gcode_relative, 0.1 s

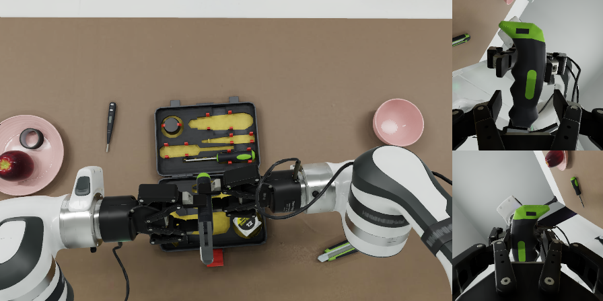R 456 30 257, -7 100 0, -50 -3 -87, 49. L 429 31 280, 5 -100 -4, 57 0 82, 67. Camera 439 7 869, 16 -2 -99, -1 -100 2

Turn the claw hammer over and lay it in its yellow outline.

T1 G91 G1 X0.6 Y-0.3 Z-0.1 A0.0 B0.0 C0.0 S8.6
T2 G91 G1 X0.0 Y0.2 Z-1.2 A0.0 B0.0 C0.0 S24.8
